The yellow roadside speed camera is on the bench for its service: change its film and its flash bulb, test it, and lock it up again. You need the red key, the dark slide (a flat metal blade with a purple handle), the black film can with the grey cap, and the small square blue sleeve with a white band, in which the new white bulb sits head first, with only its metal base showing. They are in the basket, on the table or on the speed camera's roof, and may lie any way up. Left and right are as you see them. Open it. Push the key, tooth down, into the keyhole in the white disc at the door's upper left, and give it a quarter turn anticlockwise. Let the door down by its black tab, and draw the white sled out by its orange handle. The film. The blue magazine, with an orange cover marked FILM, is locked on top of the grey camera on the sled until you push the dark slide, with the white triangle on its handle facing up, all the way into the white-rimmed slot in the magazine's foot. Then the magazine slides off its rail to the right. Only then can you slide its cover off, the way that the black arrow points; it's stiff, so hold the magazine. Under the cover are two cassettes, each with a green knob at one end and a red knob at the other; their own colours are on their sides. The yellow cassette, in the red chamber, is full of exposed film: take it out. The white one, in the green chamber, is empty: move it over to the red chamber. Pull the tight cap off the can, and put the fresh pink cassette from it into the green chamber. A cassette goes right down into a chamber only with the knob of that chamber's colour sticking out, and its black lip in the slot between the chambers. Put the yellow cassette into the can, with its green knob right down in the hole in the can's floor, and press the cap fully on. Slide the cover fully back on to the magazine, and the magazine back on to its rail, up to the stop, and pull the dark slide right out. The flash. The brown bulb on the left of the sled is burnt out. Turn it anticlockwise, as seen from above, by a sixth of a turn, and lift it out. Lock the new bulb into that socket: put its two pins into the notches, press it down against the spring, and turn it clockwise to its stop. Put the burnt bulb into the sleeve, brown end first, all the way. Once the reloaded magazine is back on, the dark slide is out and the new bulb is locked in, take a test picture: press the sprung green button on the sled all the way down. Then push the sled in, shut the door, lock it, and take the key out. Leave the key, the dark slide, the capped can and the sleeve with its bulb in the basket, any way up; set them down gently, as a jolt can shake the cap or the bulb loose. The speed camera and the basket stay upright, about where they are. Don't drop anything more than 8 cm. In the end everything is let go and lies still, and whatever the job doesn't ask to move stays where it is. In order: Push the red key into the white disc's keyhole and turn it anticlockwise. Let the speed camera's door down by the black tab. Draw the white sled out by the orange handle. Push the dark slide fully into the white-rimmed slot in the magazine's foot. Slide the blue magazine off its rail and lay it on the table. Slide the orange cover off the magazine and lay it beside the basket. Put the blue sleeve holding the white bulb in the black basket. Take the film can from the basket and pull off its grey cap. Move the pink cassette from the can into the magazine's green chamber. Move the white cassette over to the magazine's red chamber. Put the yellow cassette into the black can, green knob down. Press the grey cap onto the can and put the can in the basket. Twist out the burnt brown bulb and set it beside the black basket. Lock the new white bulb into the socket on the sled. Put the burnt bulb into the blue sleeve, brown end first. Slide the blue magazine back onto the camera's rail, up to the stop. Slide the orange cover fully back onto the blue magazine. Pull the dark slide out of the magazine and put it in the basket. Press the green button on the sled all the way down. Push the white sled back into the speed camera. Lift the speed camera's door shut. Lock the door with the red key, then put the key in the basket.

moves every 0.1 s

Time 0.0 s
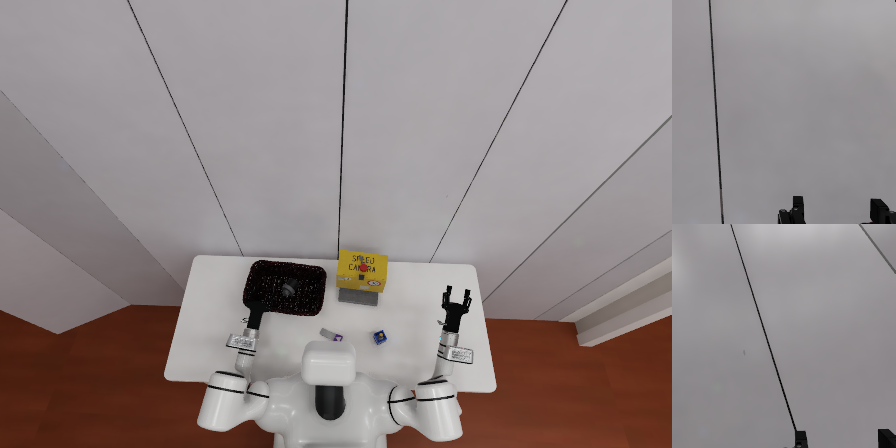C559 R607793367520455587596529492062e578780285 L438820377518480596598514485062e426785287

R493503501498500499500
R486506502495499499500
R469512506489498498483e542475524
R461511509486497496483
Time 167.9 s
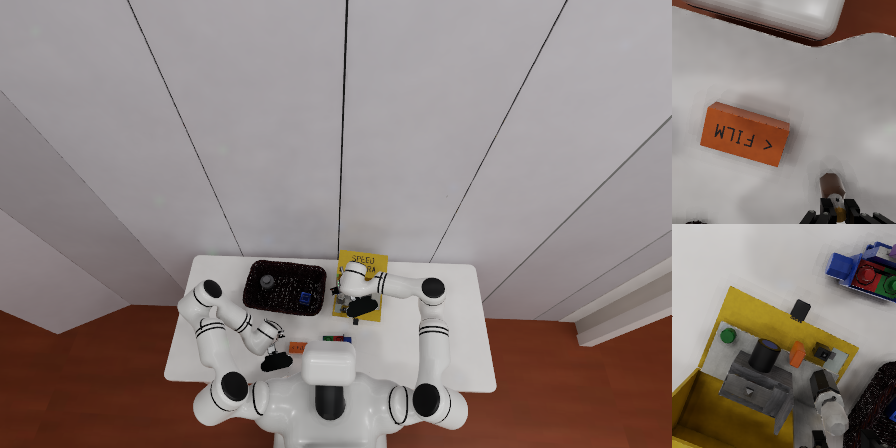C559 R509816373492596526406501466034e565725335 L447848341493597525403499476013e417731335

R502500494499494501512 L500494500
R504500487499487501512 L500487500
R508506477498478503508 L503474504
R510511470498470505500 L504465508501499500490
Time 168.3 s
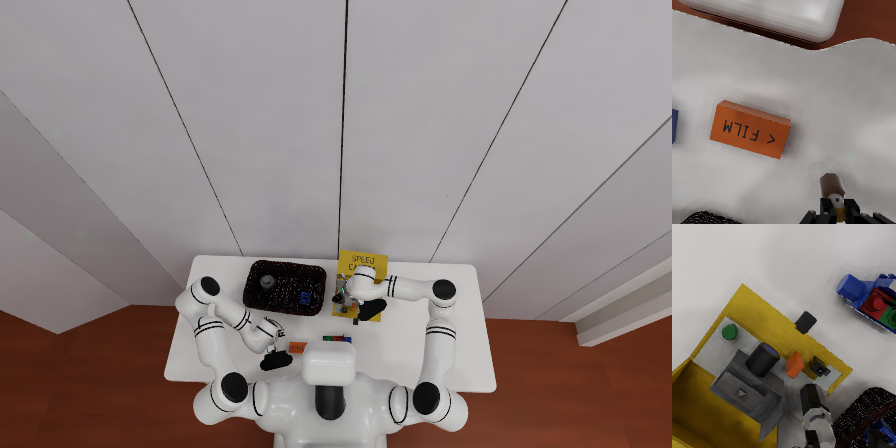C559 R510817366483596521419498441045e574726333 L448841341493597524403499476014e418724335

R514519468499470506500 L508455516501497500490
R513525468500471506500 L510449520501496500490
R512527467501471507500 L516454528502494500490e509461496
R511526466502471509500 L518464531501493500490e512474498
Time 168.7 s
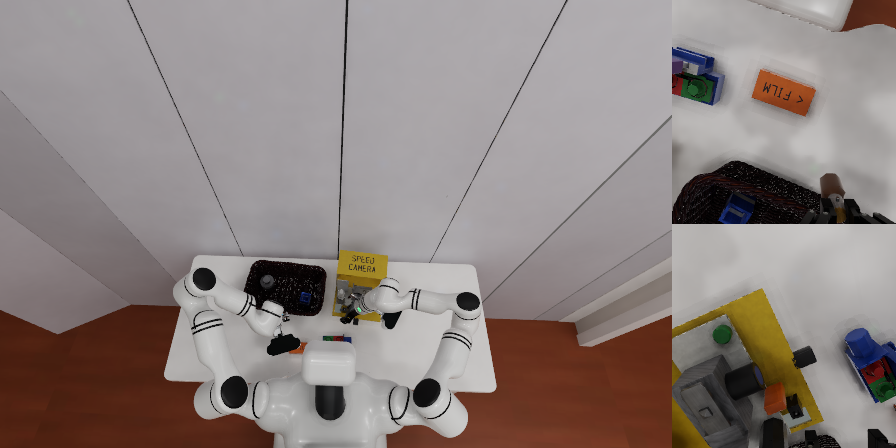C559 R514826353466593511457495410045e589733326 L454823349492597524405499470014e422709335

R511526467502473509500e533525474 L523478538501491500490
R510525469503475509500 L529489543501489500490
R507520474503480508500 L533500543500490500490
R507517478502485507500 L533507540499490499490
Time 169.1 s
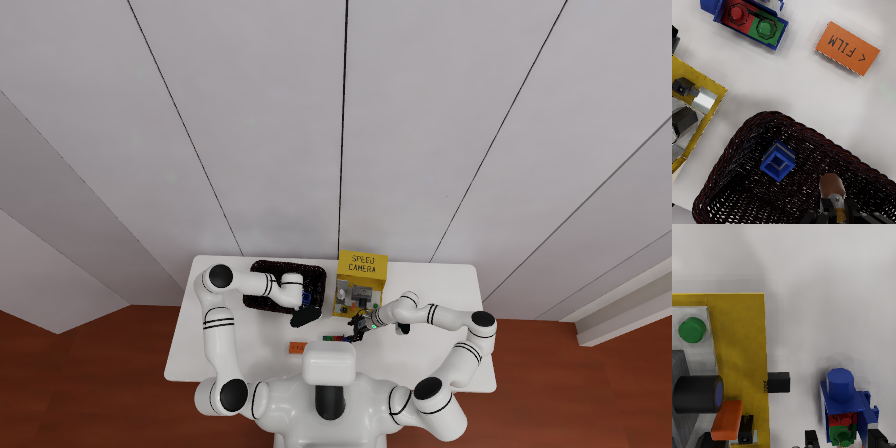C559 R517835341453588502493498400045e599741317 L465819368488596524411500455014e433710338

R504510487502491505500 L529524533499492500490
R503508490500496503500 L525537527500493500490
R500503495 L517535512499496500490e522538505
R500501498 L510527503e512529501
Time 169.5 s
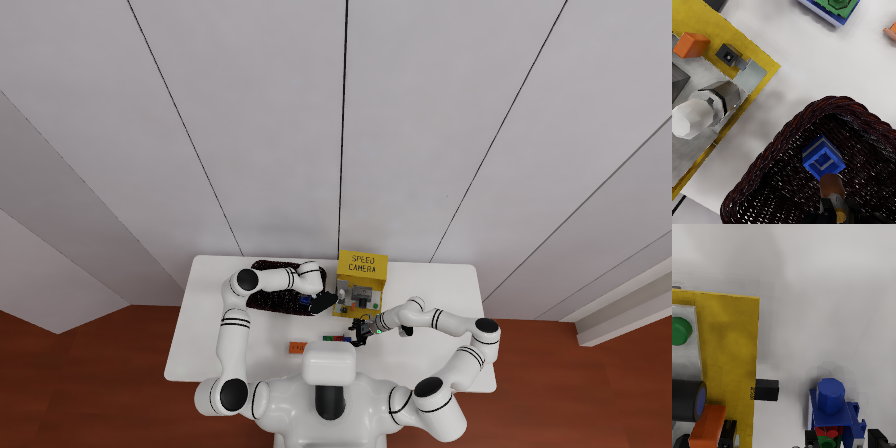C559 R518837338450587500500500400045e601743313 L474829378487596524415501448014e444721341

L503515500
L502505500
hold
hold
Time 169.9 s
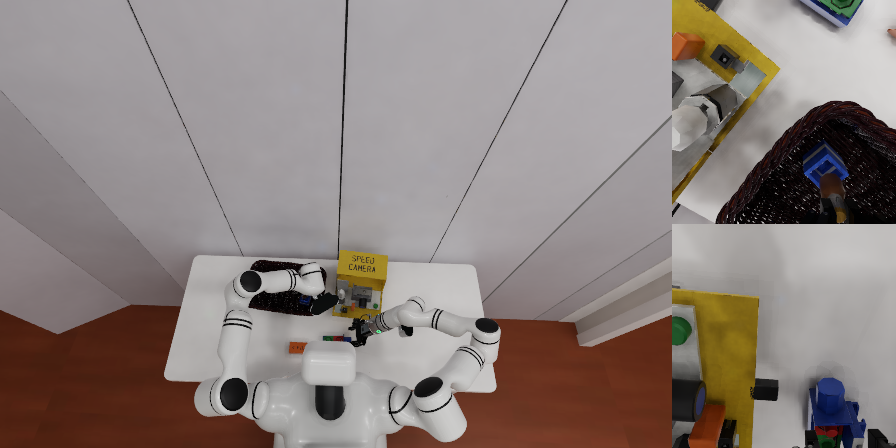C559 R518837338450587500500500400045e601743313 L474833378486596523415500447014e445725341

hold
L502501501499500500490
L502502501498499501490
L501504499
L501505499
